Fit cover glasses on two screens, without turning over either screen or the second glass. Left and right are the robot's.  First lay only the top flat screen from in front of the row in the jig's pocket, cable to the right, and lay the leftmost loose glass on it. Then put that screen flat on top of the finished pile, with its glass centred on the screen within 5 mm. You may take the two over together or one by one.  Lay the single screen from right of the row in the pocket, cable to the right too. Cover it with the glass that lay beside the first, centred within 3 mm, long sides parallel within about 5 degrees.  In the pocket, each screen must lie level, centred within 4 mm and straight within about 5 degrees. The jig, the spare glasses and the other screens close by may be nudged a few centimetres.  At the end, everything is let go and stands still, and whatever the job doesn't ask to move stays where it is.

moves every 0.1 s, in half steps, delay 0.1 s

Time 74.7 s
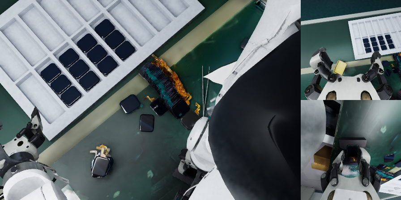C578 R523763258492598484411500546039e568678331 L421716281456556570585501553120e469702164

hold
hold
hold
R499494502
R499486502
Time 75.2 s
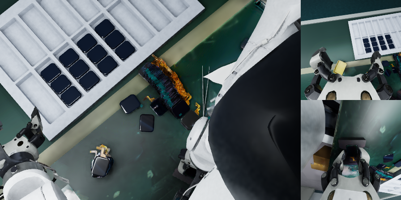C578 R523763259492598484411500546037e568677332 L421716281456556570585501553120e469702164

R486478515500496500500
R472476526499490502500
R454486543500484503500
R448496551500480500500
R447500552502482501500
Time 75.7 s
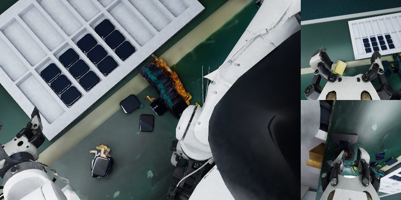C578 R518760265494598483407501537037e567673333 L421716281456556570585501553120e469702164

R447502552500482503505
R448504551499480502505
R445504554502480501500
R450504548502482501500
R457504540502484501500e486502495
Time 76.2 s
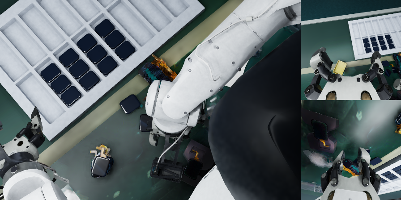C578 R505762278497598482402501519040e564668334 L421716281456556570585501553120e469702164

R465502531502488501500e488502493
R472502519499490502500
R478502516499490502500
R484500511
R488502506e482480497
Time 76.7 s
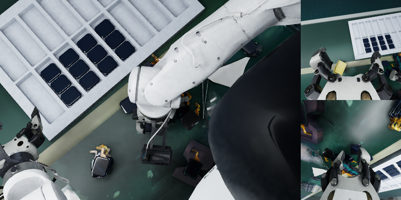C578 R498763286498598483400500510040e561667332 L421716281456556570585501553120e469702164

R489504504e478476496
R490504513501496498500
R490504510
R489504507
R491504505500496500500e484484495
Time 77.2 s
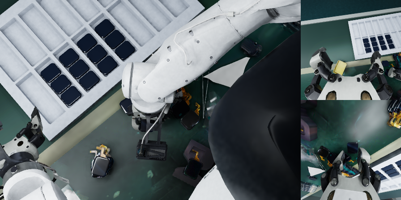C578 R495764288499598482400500508040e558664332 L421716281456556570585501553120e469702164

R494504501e481478495
R496500502
hold
R500498497
hold
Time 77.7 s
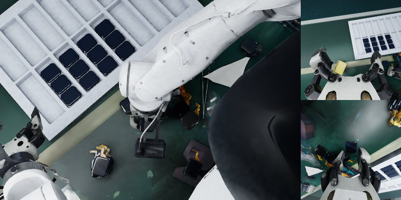C578 R495765289499598482400500507040e555662331 L421716281456556570585501553120e469702164

R500498497
R501498496
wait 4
R498508499
R498514499
R501518498
R502514497e486488495
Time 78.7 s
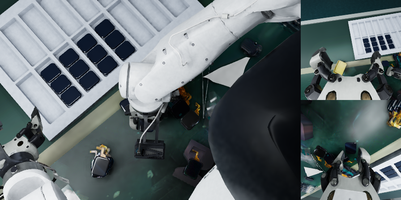C578 R494766289499598482400500506040e555663330 L421716281456556570585501553120e469702164

R502514497e484484495
R501512506503498500500
R501516506
R500510503500498500494
R503506500500500500494
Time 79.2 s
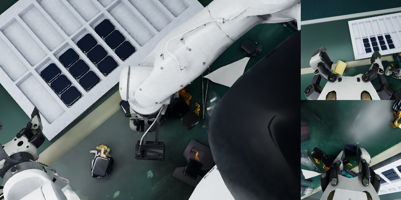C578 R494769288499598483400500506039e552662329 L421716281456556570585501553120e469702164

R502504501500500500488
R503504500498500499488
R503504500498500499488
R504504501500500500494
R504504501500500500494
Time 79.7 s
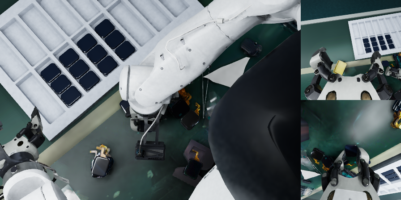C578 R494769288499598482400500505034e552662329 L421716281456556570585501553120e469702164

R504502501500500500494e496494499
R503504500501500498504e494494498
R504504501
R504504501
R503502500
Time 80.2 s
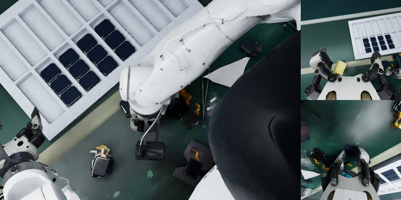C578 R494769288499598483400499505034e552661329 L421716281456556570585501553120e469702164

R504502501
R504504501
R503504500
R503502500
R504502501
R504502501
R503504500
R503504500
R507480498498504499500
R511456493498508499500
R520452478500514503500
R533462460500518503500
R548470448498518499500
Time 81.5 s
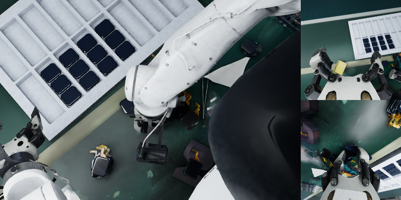C578 R498763285497599483401500514034e554657331 L421716281456556570585501553120e469702164

R527480468500510500500
R527490465499510502500
R539494457499518502500
R553496442498520499500
R538498458498512499500
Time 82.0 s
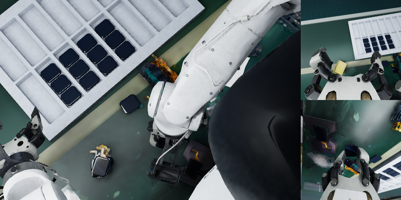C578 R508759275494599484405499530034e558657333 L421716281456556570585501553120e469702164

R536498460497510500500e516528502
R537500463500514500500e516532502
R538500454496512499500
R528498464497510500500
R524500473500508500500
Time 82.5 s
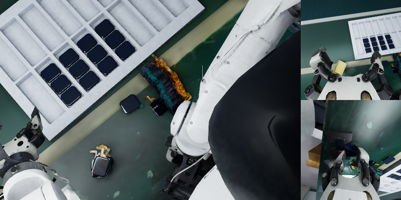C578 R517760265493598484409500541034e561663334 L421716281456556570585501553120e469702164

R513500483
R509502485497502500500
R510504487
R512504484
R510502487500502500500
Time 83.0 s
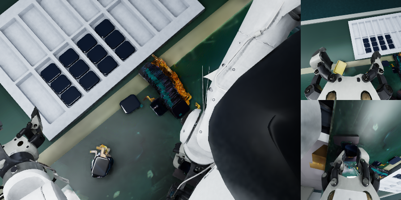C578 R520760262492598484411500545034e561665333 L421716281456556570585501553120e469702164

R510502487
R510504487
R508504486500502500500
R505502491
R502498494
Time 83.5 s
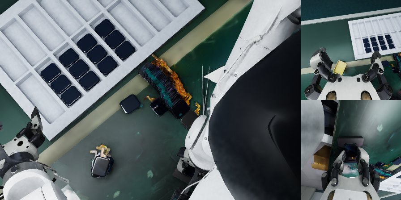C578 R523761259492599485412500547034e560667332 L421716281456556570585501553120e469702164

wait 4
R497502500
R496504499499498502500
R497506500
R500508500
R500506500
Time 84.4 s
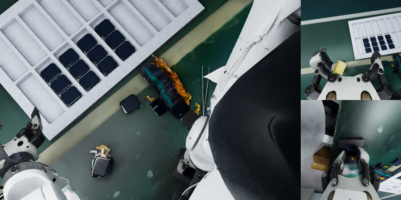C578 R522762259491598484411500546034e560667332 L421716281456556570585501553120e469702164

R500504500
R500502500500500500514
R500502500500500500509
R500502500500500500505
hold
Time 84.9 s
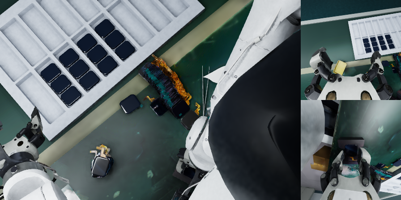C578 R523762259491598484411500546042e561667332 L421716281456556570585501553120e469702164

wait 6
R500484500500500500508
R500466503500500500508
R500442520500500500514
R503430538500500500510
R502434552500500503513
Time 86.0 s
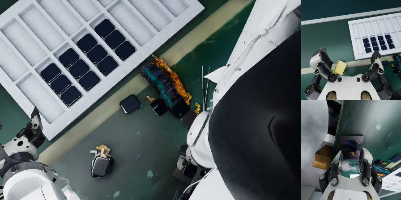C578 R524755261493598484411501546054e563664334 L421716281456556570585501553120e469702164

R506442558500500503509
R503458545502502501506e551472519
R499470530e537486511
R500484513
R501494506
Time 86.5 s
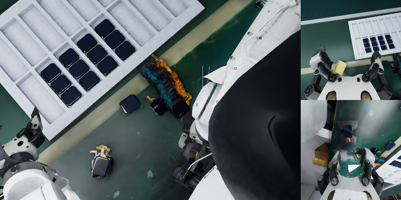C578 R525744271492598484411500546064e574655339 L421716281456556570585501553120e469702164

hold
hold
hold
hold
hold
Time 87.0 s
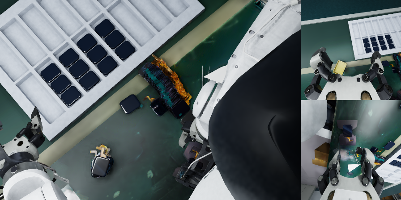C578 R525744271492598484411500546064e574655340 L421716281456556570585501553120e469702164

hold
hold
hold
hold
hold
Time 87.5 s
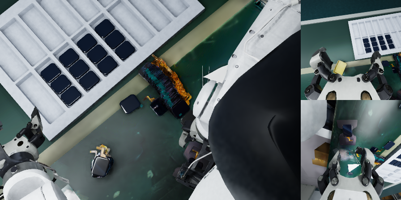C578 R525744271492598484411500546064e574655340 L421716281456556570585501553120e469702164

hold
hold
hold
hold
hold
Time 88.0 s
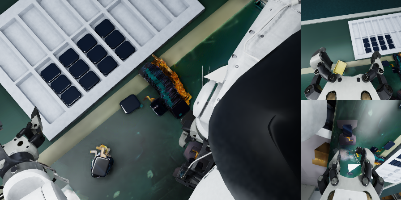C578 R525744271492598484411500546064e574655340 L421716281456556570585501553120e469702164

done
